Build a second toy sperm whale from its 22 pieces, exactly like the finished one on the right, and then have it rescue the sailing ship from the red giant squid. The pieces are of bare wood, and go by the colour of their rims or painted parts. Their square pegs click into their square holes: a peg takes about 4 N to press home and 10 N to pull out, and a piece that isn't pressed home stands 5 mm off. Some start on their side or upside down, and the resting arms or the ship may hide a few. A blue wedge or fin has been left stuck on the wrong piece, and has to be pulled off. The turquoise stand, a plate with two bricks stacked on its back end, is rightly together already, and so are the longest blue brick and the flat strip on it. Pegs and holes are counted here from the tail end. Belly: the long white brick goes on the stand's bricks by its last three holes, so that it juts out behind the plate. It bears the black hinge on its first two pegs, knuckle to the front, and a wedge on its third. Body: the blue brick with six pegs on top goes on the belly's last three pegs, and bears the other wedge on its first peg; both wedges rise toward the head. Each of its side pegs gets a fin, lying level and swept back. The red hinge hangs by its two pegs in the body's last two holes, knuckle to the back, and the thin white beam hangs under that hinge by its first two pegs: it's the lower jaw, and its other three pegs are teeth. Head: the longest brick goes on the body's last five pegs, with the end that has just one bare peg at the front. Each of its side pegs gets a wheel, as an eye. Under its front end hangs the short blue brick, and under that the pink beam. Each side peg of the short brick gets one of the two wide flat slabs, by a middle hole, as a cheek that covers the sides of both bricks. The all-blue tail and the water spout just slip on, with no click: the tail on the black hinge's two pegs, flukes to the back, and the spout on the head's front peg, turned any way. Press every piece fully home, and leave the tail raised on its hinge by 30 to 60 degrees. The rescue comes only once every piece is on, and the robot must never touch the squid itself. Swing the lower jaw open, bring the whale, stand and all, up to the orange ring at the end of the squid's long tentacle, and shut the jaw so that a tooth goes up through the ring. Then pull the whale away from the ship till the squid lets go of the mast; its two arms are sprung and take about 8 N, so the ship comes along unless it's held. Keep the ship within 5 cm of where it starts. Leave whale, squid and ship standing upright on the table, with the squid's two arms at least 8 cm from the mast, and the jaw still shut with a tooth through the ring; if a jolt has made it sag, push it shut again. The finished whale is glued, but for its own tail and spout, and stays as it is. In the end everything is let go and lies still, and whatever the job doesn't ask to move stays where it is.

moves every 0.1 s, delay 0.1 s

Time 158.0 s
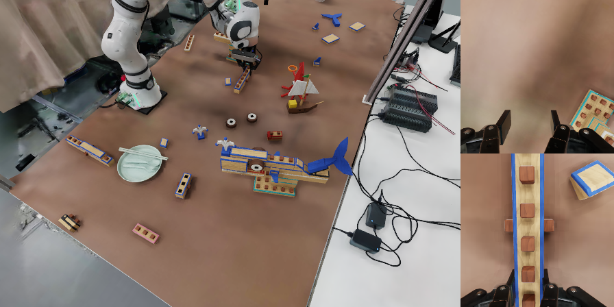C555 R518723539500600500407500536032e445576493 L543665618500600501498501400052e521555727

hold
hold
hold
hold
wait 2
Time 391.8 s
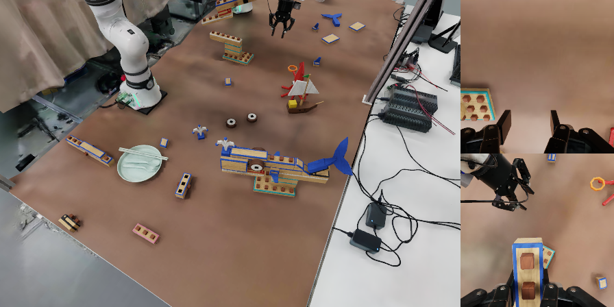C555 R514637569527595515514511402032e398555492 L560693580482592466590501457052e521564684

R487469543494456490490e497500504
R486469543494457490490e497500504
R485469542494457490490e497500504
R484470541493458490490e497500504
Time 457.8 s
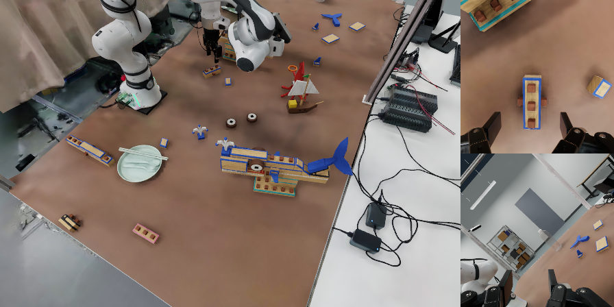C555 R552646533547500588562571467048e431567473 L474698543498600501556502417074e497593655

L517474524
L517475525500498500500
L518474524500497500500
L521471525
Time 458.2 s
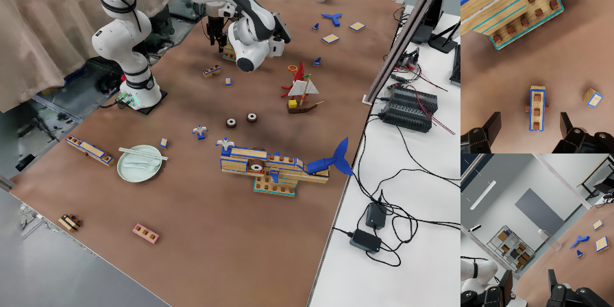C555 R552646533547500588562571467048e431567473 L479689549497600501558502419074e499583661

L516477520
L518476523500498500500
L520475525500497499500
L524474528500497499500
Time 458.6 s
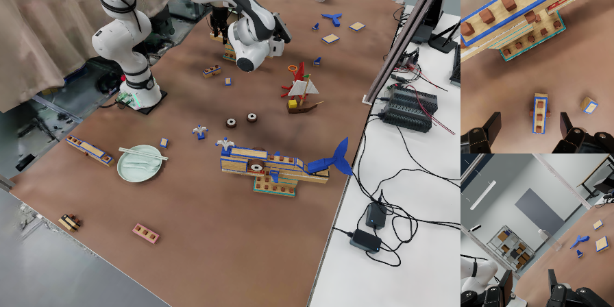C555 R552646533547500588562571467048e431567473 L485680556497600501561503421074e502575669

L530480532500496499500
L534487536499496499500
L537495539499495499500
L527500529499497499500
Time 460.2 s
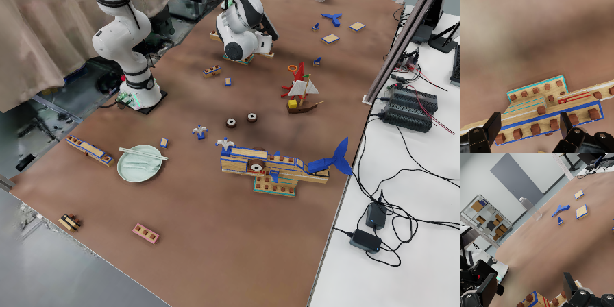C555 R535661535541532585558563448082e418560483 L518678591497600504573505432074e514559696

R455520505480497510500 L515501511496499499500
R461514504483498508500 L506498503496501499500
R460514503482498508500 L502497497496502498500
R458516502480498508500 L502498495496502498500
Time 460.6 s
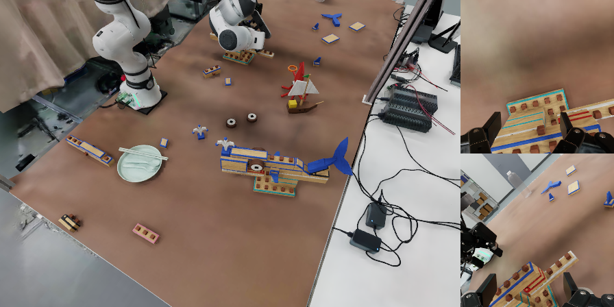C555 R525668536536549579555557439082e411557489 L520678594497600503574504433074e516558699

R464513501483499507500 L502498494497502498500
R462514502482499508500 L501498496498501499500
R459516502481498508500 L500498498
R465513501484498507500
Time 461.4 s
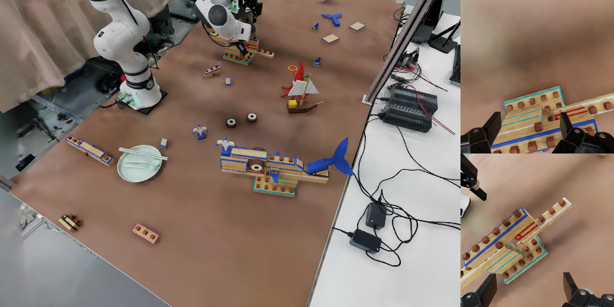C555 R505681538524577559552541426082e399555499 L520678593498600501573502432074e516558700

R459509501480499507500
R468505499484500505500
R464501500482499505500
R460499499480499506500
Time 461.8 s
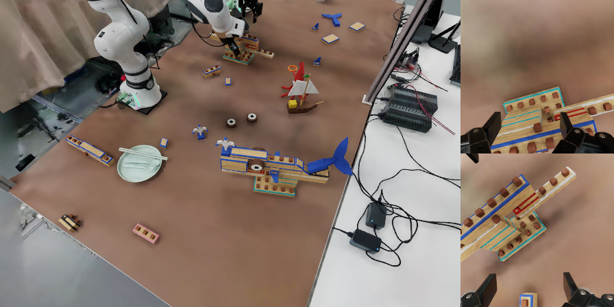C555 R495685539517587547552532421082e391556504 L520678593498600501573502432074e516558700

R457506499478499507500
R456512500477499507500
R463513499481499505500
R466518497481499504500
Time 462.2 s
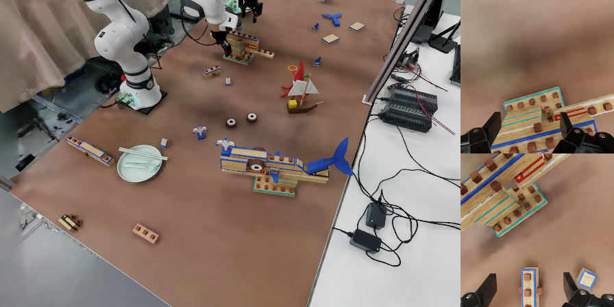C555 R482690540509595529553520418082e384557509 L520678593498600501573502432074e516558700

R470520495482499504500
R473521495483500504500
R482514494487500502500
R487511494489501502500
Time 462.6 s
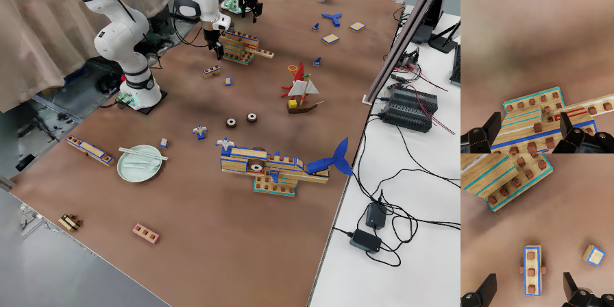C555 R474697541504599516554512417082e382558512 L520678593498600501573502432074e516558700

R490509493490501501500
R492508494491501501500
R493507495491501501500
R494506495492501501500
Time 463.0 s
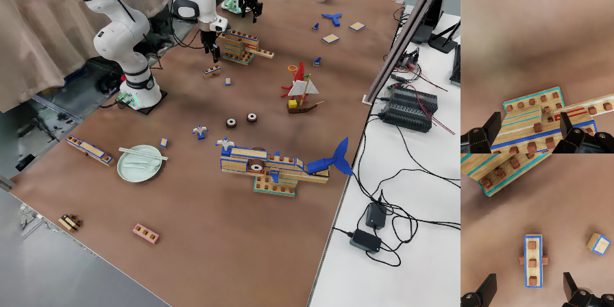C555 R469701540501600508554506416082e382559515 L520678593498600501573502432074e516558700

R496505496493501500500
R497504496494501500500
R497504497494501500500
R498504497494501500500
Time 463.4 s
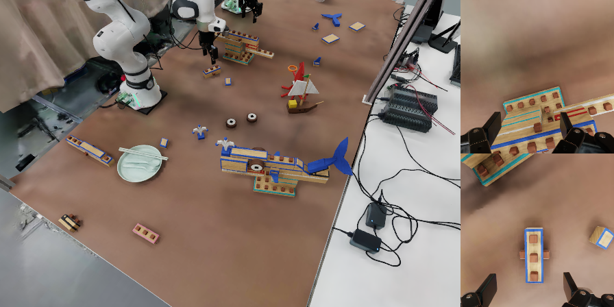C555 R467703540500600504555503416082e382559516 L520678593498600501573502432074e516558700

R499502497495501500500
R501500497496501500500e496503508
R503498497e496503507
R504497497
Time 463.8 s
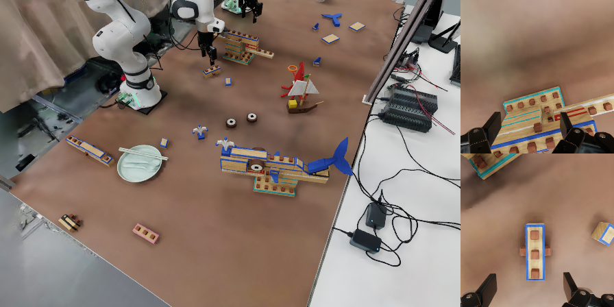C555 R466704540499600502555502417082e382560517 L520678593498600501573502432074e516558700

R505496498
R505495499
R505495499
R505495500
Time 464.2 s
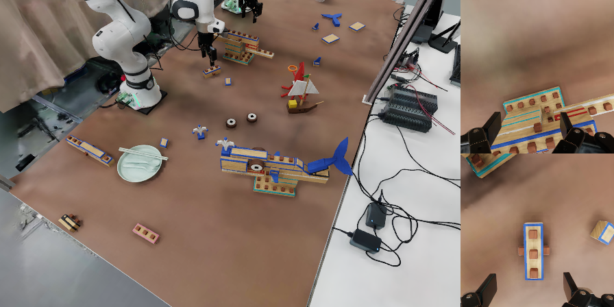C555 R466704539499600501554501416082e382560517 L520678593498600501573502432074e516558700

R503496500
R501497500
hold
hold
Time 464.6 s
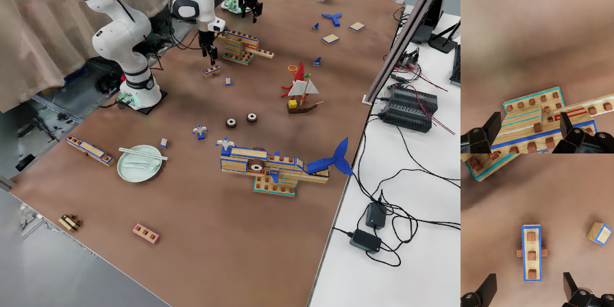C555 R467703539500600499554500416082e381560518 L520678593498600501573502432074e516558700

hold
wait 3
R500500501e502498496
R501497503501500499500e503497492
R503493506502500499500e504494485
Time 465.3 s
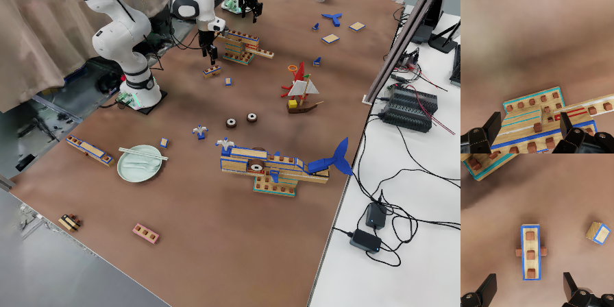C555 R468703539500600498554498416082e380560517 L520678593498600501573502432074e516558700

R505488509504499498500e506491476
R505486513505499498500e510489468
R503489515505500499500e516487462
R500495515506500501500e526487459
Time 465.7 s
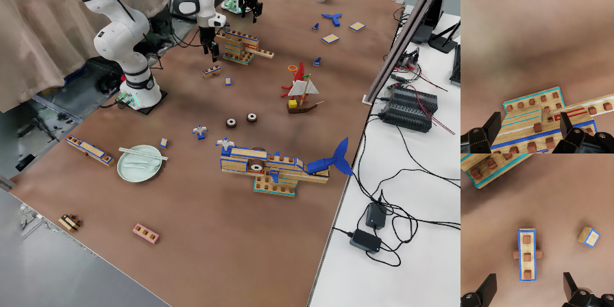C555 R470697540504600498555496416082e379559513 L520678593498600501573502432074e516558700

R497504514506500503500e535487459
R496512511505500504500e542489462
R495519508504500505500e547491467
R493525505503500505500e548494473
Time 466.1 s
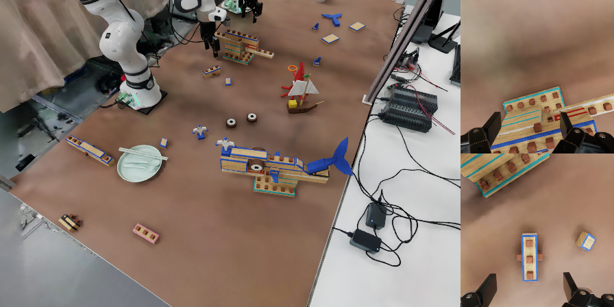C555 R471694541504600500554498416082e384556502 L520678593498600501573502432074e516558700

R493528503502500505500e546497480
R492529502500500504500e542499487
R492528501500500504500e536500493
R492525501500500503500e530501497
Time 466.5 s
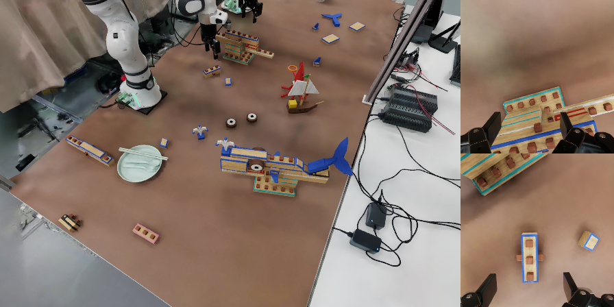C555 R471697541502600500554499416082e390555498 L520678593498600501573502432074e516558700

R493521502e523501500
R494518502
R494517502
R495516502
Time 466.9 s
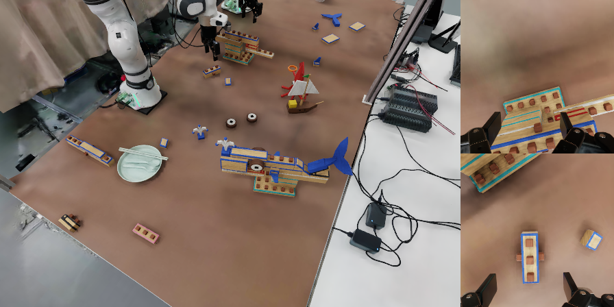C555 R471699541502600500554499416082e394555497 L520678593498600501573502432074e516558700

R495516502
R495515501
R496512500
R497507500
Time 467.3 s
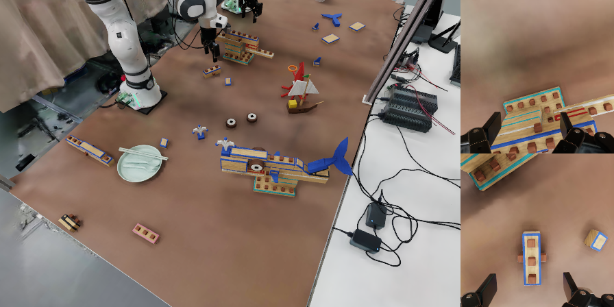C555 R469703541500600500554500416082e396555497 L520678593498600501573502432074e516558700

hold
R500497500
R501496499
R501496499
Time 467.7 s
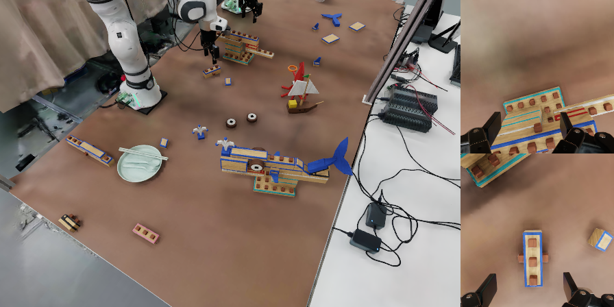C555 R469703541500600500554500416082e398555498 L520678593498600501573502432074e516558700

R501496499
R501496499
R501496499
R500496499
R500496499
R500496499
R499498499
R498499498
R497500498
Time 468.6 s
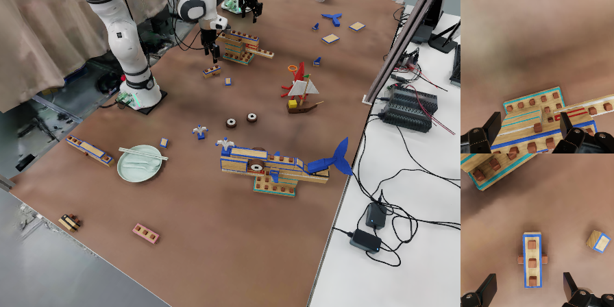C555 R470702542501600501554500416082e397555497 L520678593498600501573502432074e516558700

R497501498
R497501498
R498501499
hold
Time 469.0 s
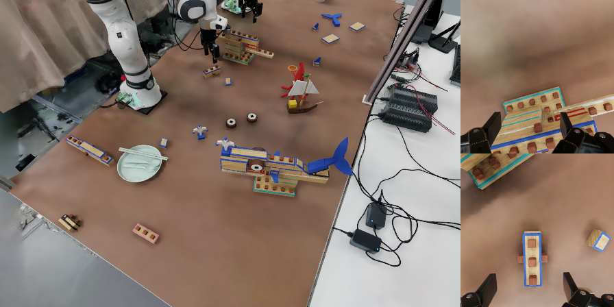C555 R469703541500600500554500416082e397555497 L520678593498600501573502432074e516558700

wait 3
R500514500
R500527500
R501537501
R502535503
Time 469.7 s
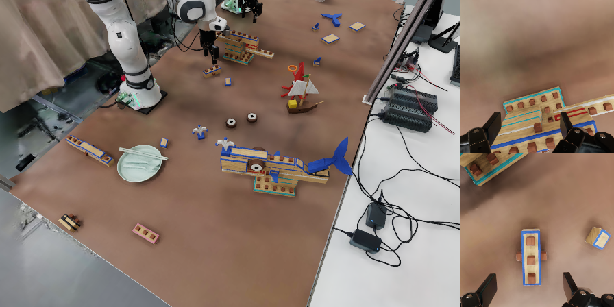C555 R468706540501600499555498416082e400555498 L520678593498600501573502432074e516558700

R503537504
R505536505
R506531505
R506529505
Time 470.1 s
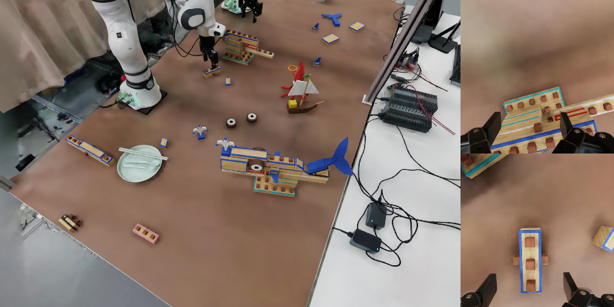C555 R468712540501600499555498416082e405557500 L520678593498600501573502432074e516558700

R507526505
R508524505
R508522505
R509522506
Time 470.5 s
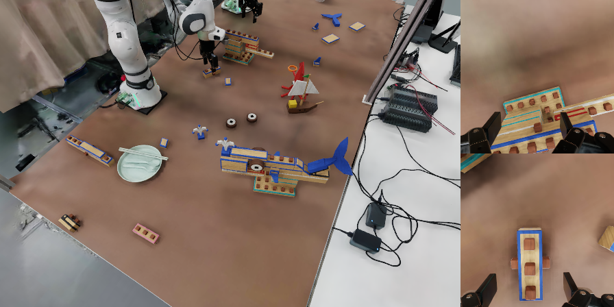C555 R467716539501600498555498416082e411558501 L520678593498600501573502432074e516558700

R509522506
R508520507
R508519507
R507518508
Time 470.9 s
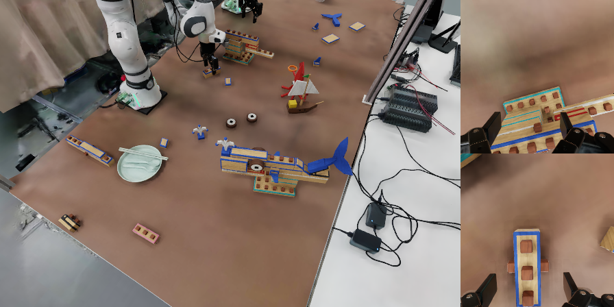C555 R468719539501600499555498416082e414559501 L520678593498600501573502432074e516558700

R507515508
R507514508
R507513508
R507512508
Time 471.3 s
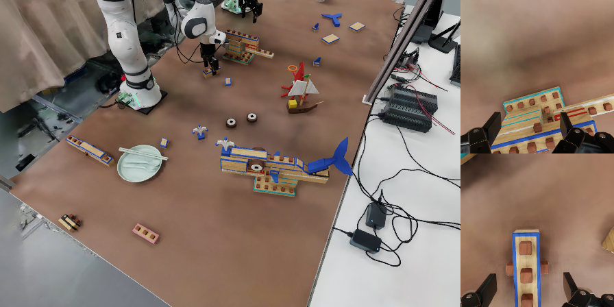C555 R468719539501600499554498416082e415559502 L520678593498600501573502432074e516558700

R506512508
R504512507
R501512505
R499509503
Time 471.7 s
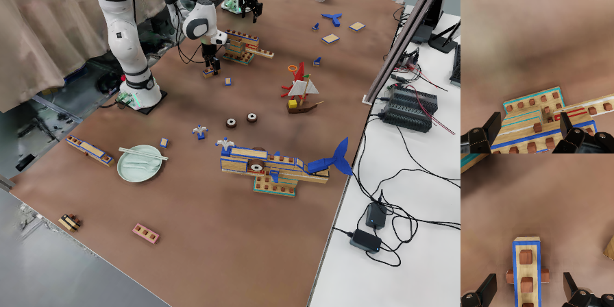C555 R470721541501600500554500416082e418560502 L520678593498600501573502432074e516558700

R498505501
hold
R499497499
R499496498
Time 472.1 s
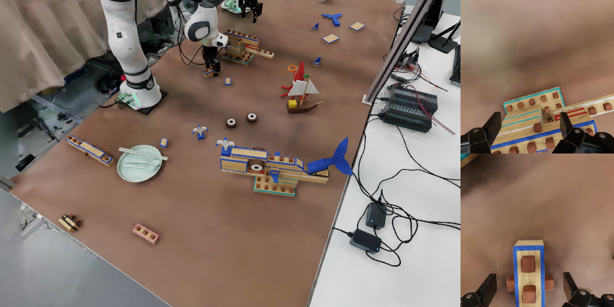C555 R470723541499600500554501416082e421562503 L520678593498600501573502432074e516558700

R499496498
R499496498
R499496498
R499496498
R499496498
R499496498
R499496498
R498497498
R497499498
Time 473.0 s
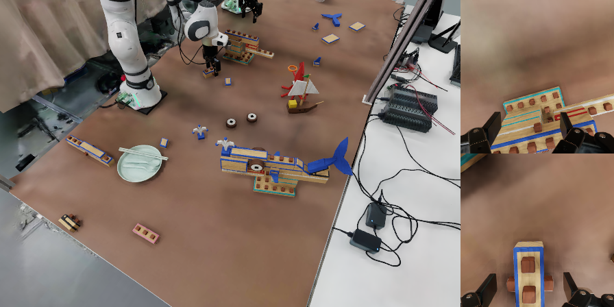C555 R470722542500600500554500416082e420561503 L520678593498600501573502432074e516558700

R497500498
R497500498
hold
hold
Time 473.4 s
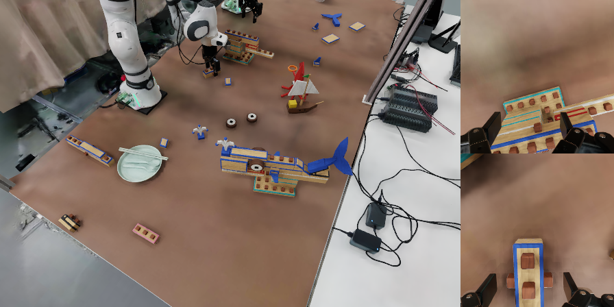C555 R469722541500600500554500416082e419561503 L520678593498600501573502432074e516558700

hold
hold
R500500500500500500460
R500500500500500500460
R500500500500500500460
